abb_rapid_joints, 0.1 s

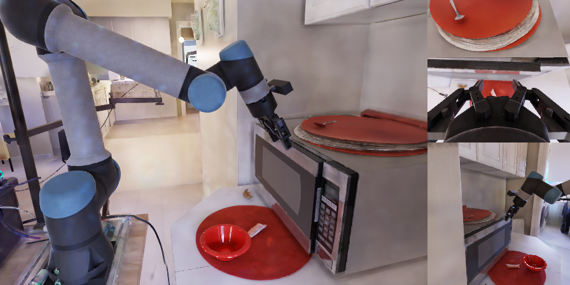R joints -188 -93 117 -143 -83 -11, 556 90 323, 50 5 -87, 9 -100 -1, 70. Camera 258 -603 552, 14 94 -30, 99 -15 -2
MoveAbsJ [-187.5,-93.5,117.4,-143.3,-83.4,-10.9], vmax, fine, tool0;
g_MoveTo 70.0;

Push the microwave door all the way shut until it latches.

MoveAbsJ [-187.4,-93.1,119.1,-147.4,-83.4,-10.9], vmax, fine, tool0;
g_MoveTo 69.9;
